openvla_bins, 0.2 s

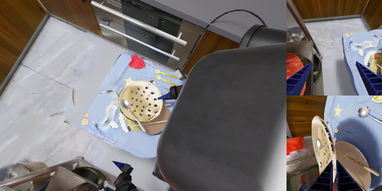R 78 13 993, -84 14 52, 54 11 83, 9. L -147 313 845, -66 -33 67, 55 -82 14, 103. Camera 1093, 0 -18 -98

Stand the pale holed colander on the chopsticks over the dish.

137 139 126 128 126 121 0 128 128 128 128 128 128 255
